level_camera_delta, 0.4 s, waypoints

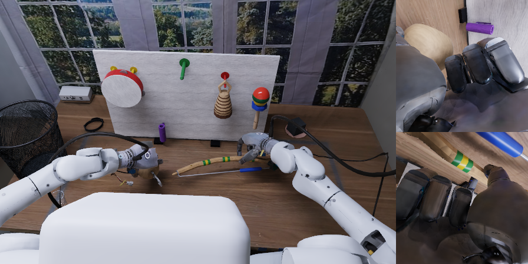R 153 864 722, -27 96 3, -5 1 -100, 15, tips -41 -156 224, -39 -180 224, -17 -149 123, 4 -150 118, 19 -160 112. L -193 868 692, -29 76 59, 80 -15 59, 76, tips -80 117 225, -83 213 223, -34 144 125, -13 145 122, 3 152 114. Camera 954, 0 71 71, 100 0 0

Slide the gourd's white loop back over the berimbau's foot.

R500500500500500500485i500500500 L545488505502518516457t500500500i500500500l500500500
